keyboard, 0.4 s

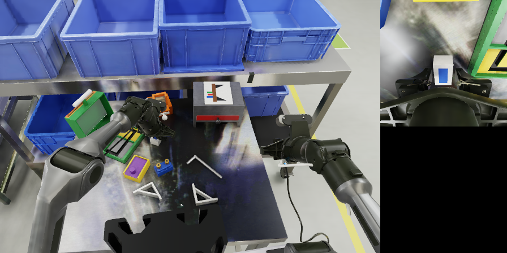R 260 578 424, -4 77 64, -100 0 -6, 34. L -118 715 579, 12 94 32, -93 0 37, 44. Camera 739, 0 76 66, 100 0 0

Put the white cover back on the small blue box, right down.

R> x1 L> a1 x44
